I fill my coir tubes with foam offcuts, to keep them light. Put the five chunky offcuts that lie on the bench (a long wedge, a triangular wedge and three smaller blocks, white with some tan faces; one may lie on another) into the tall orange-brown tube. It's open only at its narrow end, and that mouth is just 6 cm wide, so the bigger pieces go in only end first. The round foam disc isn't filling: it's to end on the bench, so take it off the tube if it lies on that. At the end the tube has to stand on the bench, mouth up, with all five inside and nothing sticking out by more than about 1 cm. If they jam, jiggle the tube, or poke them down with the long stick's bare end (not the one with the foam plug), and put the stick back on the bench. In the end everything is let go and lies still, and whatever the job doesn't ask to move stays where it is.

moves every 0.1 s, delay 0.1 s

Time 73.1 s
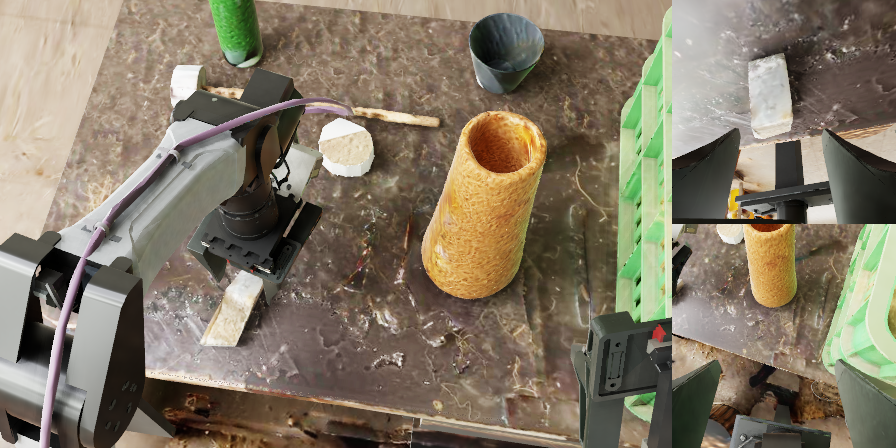C564 R548625289488551585599500514087 L470703329502600498590497457062

L497492512504499501500
L497494509503499501500
L498496504
L499498501
hold
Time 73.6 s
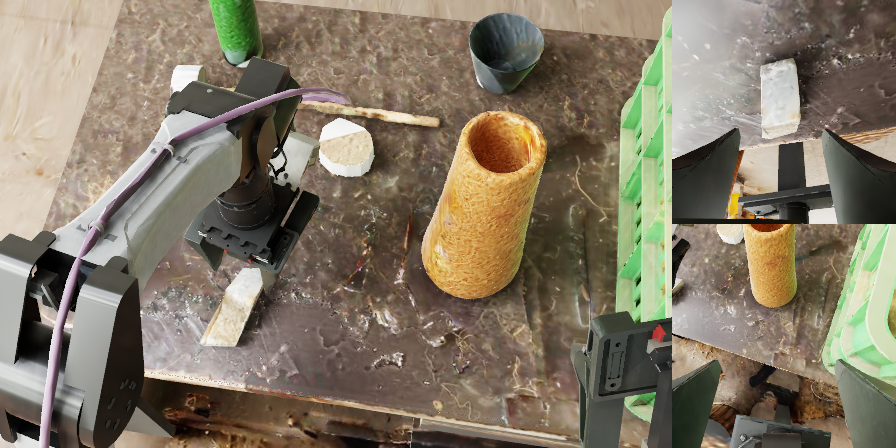C564 R548625289488551585599500514087 L470701332501600501591499458062

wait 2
L499512499
L497525498499502500500
L496535495
L495541490496501502500
L496534489496501501500
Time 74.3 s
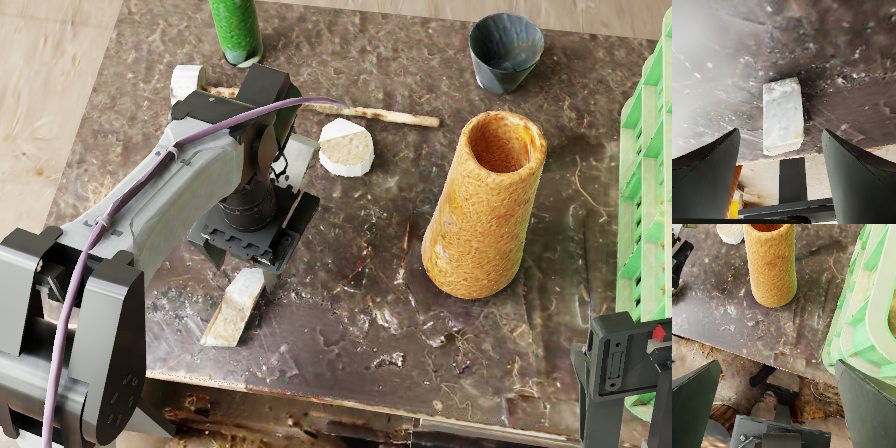C564 R548625289488551585599500514087 L470706334502600503591500458062

L496525490497501501500
L497516491497501501500
L497511492497502501500
L497509492497502501500
L497508492
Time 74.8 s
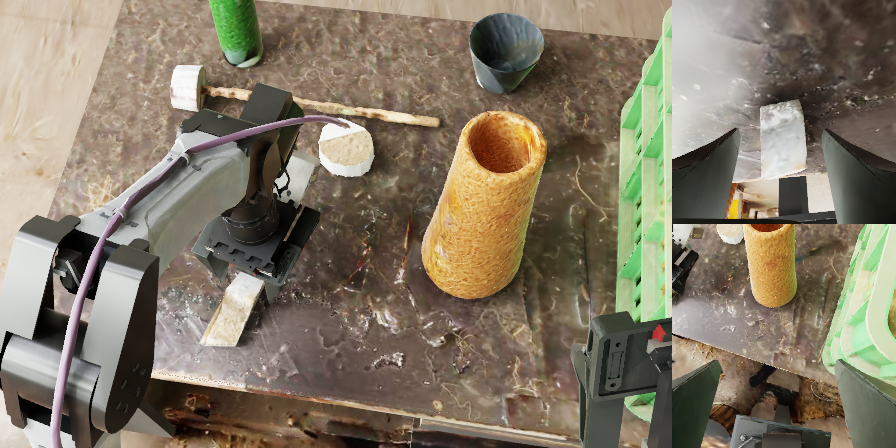C564 R548625289488551585599500514087 L470712333501600502591500458062

L497508492
L497507492
L498506494498501500460
L499504496499501500460
L500502498500500500460
